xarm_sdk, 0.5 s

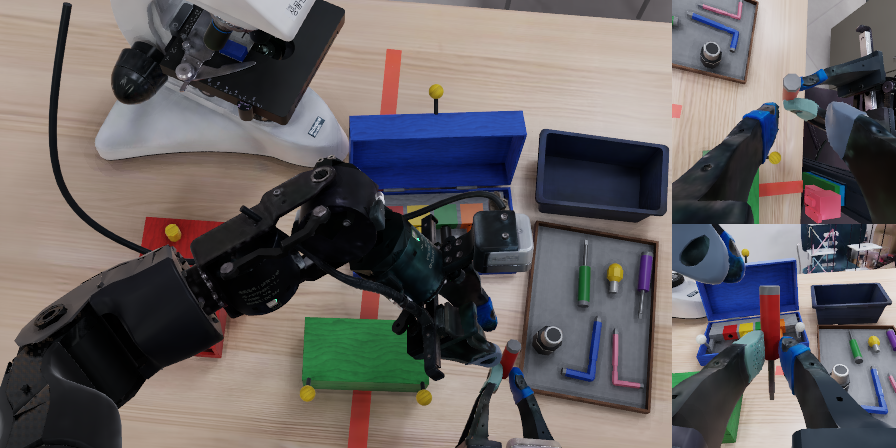R 182 -128 151, 100 2 -8, 1 -100 -7, 11. L 202 -105 196, -28 -69 -66, -91 -3 42, 29. Camera 37 13 890, 35 3 -94, 9 -100 0
right.set_servo_cartesian([182.3, -127.6, 151.1, -139.5, -83.8, -39.7])
right.set_gripper_position(103)
left.set_servo_cartesian([201.8, -104.7, 195.7, 147.5, -38.4, -66.5])
left.set_gripper_position(269)

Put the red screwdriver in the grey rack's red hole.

right.set_servo_cartesian([180.7, -127.2, 152.6, -137.6, -84.2, -41.5])
right.set_gripper_position(0)
left.set_servo_cartesian([201.9, -104.6, 195.8, 147.5, -38.4, -66.5])
left.set_gripper_position(260)
